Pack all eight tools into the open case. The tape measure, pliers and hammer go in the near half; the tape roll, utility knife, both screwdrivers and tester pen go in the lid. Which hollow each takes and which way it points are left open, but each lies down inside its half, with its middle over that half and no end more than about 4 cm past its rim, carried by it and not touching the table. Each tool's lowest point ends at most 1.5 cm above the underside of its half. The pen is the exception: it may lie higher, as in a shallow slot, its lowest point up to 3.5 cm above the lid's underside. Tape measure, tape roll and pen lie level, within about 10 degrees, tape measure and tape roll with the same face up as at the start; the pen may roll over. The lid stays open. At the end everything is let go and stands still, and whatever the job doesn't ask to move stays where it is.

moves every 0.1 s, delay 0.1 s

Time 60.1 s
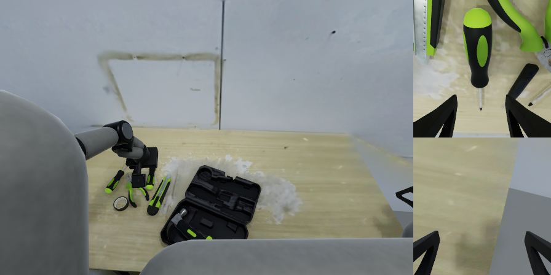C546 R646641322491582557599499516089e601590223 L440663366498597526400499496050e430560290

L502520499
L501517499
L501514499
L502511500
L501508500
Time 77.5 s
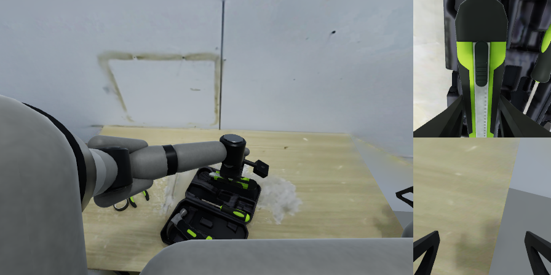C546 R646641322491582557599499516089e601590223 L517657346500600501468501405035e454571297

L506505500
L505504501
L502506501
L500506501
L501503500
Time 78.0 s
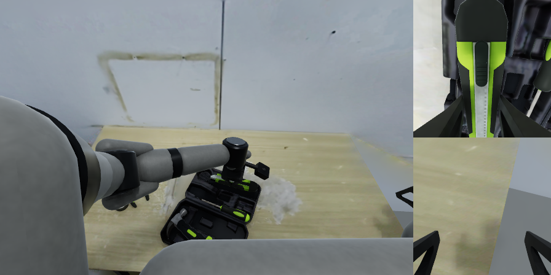C546 R646641322491582557599499516089e601590223 L518661346499600500470500405035e456572297

L503500501
L503499501
L502499501
L502499501
hold
hold
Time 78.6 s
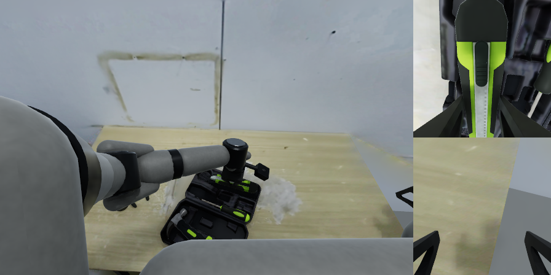C546 R646641322491582557599499516089e601590223 L518661346499600500469500405035e457573297

hold
hold
L501503501
L501506501
L501508500
L501506499
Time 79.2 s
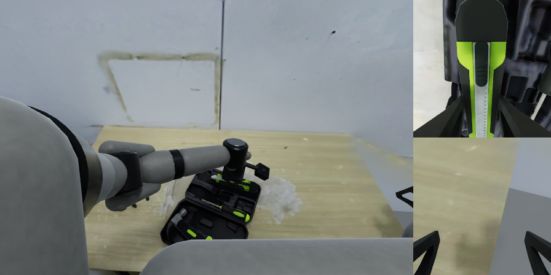C546 R646641322491582557599499516089e601590223 L519662347500600501469501405035e457573297

L501505499
L500506500
L499509499
L499507498
L500506499
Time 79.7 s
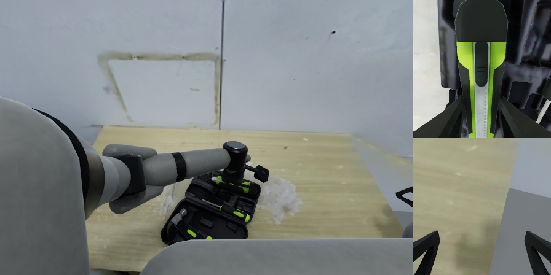C546 R646641322491582557599499516089e601590223 L519665347500600501469500405035e459575297

L501506500
L501507499
L500506498
L500506499
L500504500
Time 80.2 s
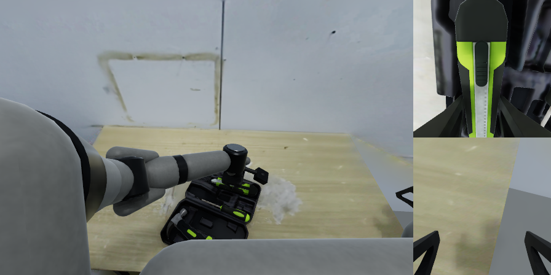C546 R646641322491582557599499516089e601590223 L519668347500600501469500405035e460576296

L500502499
hold
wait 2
L500501499500500500514
L500501499500500500509
L500501499500500500508
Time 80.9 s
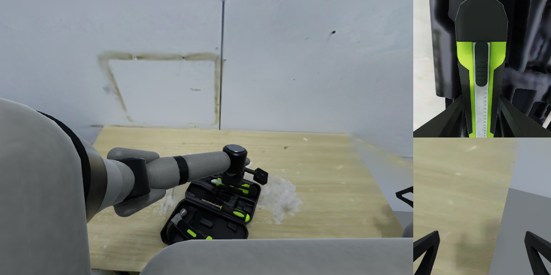C546 R646641322491582557599499516089e601590223 L519669347500600501469500405039e460576296

hold
hold
hold
L499490500
L500479500
L497469500499498500500
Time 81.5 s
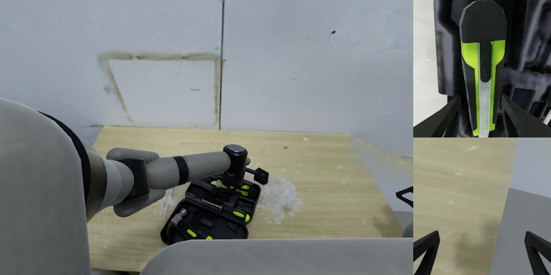C546 R646641322491582557599499516089e601590223 L520667347500600502469502405042e459576296

L492467500498496500500
L480473501498491499500
L472480501498488498500
L464489502497486498500
L462496502498486498500
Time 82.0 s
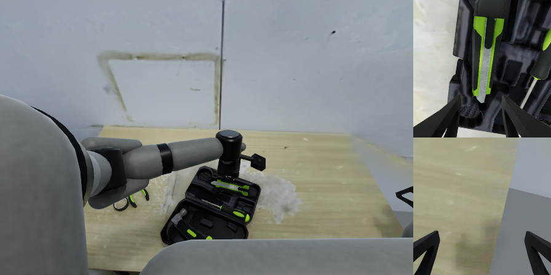C546 R646641322491582557599499516089e601590223 L513653348503600501480502402042e450570296

L463499502498485497500
L464502500498485497500
L463503500498486497500
L464502501499486497500
L464502501499486497500
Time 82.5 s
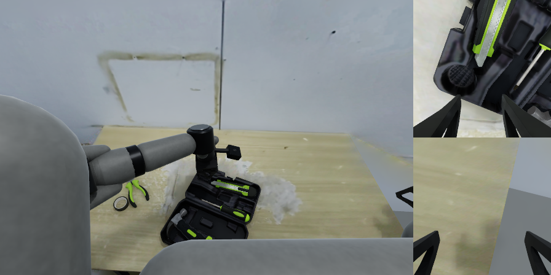C546 R646641322491582557599499516089e601590223 L496652351508600502505501400042e439570291

L465503500499486497500
L465503500499486497500
L465502500499486497500
L465502500500486497500
L465502500500486497500
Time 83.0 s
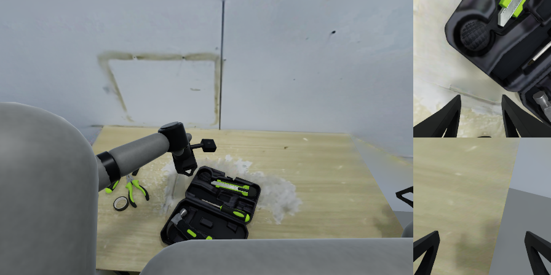C546 R646641322491582557599499516089e601590223 L478652354513599505529502404042e430572284

L466503499500486497500
L466502500500486497500
L467502500500486497500
L466502500500486497500
L467502500500486497500
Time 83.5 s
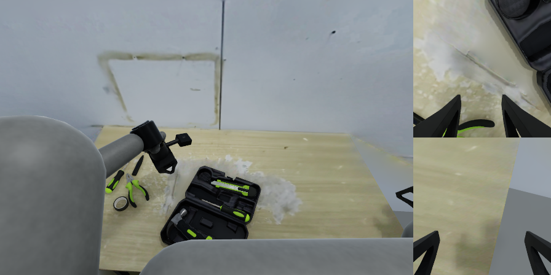C546 R646641322491582557599499516089e601590223 L461652356516598511551502414042e424574277

L467502500500486497500
L468502500500487497500
L467503500501487498500
L467503500501486498500
L466504500500486497500
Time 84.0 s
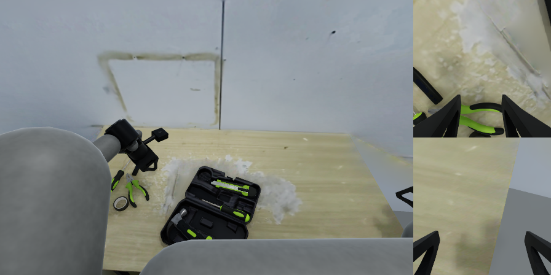C546 R646641322491582557599499516089e601590223 L444651359516597519570502428042e421576272

L466504500500486497500
L466502501501486498500
L467502501502486498500
L467503501502486497500
L468504501501486497500
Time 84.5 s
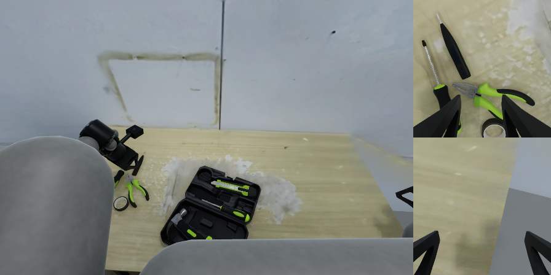C546 R646641322491582557599499516089e601590223 L426651361514595526585502448042e420578268

L471504502501486497500
L485502502501492498500
L487504501501493498500
L485506501501492498500
L482506501502491498500
